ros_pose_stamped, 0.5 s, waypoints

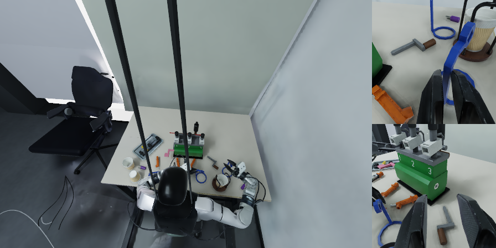R 268 -285 199, 71 69 -14, 70 -72 -1, 30. L 239 -101 90, 25 -92 -30, -97 -26 0, 9. Camera -124 -46 1026, 63 4 -77, 9 -100 2
right_pose: {position: {x: 0.2682, y: -0.2850, z: 0.1988}, orientation: {x: -0.701, y: -0.280, z: -0.606, w: 0.250}}
right_gripper: {position: 0.0300}
left_pose: {position: {x: 0.2394, y: -0.1014, z: 0.0897}, orientation: {x: 0.640, y: -0.491, z: 0.470, w: 0.358}}
left_gripper: {position: 0.0095}

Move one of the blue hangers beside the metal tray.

right_gripper: {position: 0.0303}
left_pose: {position: {x: 0.2390, y: -0.1020, z: 0.1250}, orientation: {x: 0.643, y: -0.490, z: 0.467, w: 0.358}}
left_gripper: {position: 0.0000}
